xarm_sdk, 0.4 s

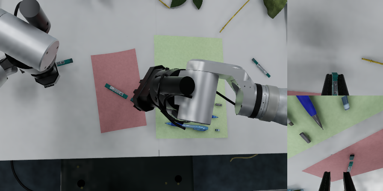R 281 53 50, 16 28 -95, -87 49 0, 22. L 333 288 44, 3 -10 -99, 95 30 0, 9. Camera 142 201 860, 14 -19 -97, -1 -98 19
right.set_servo_cartesian([280.9, 53.3, 50.3, -179.8, 19.0, -119.3])
right.set_gripper_position(210)
left.set_servo_cartesian([332.9, 288.3, 44.1, -180.0, 5.8, 107.5])
left.set_gripper_position(83)

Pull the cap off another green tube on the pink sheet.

right.set_servo_cartesian([281.1, 53.2, 50.3, -179.8, 19.0, -119.2])
right.set_gripper_position(218)
left.set_servo_cartesian([332.2, 266.5, 43.7, -179.9, 5.9, 101.6])
left.set_gripper_position(0)
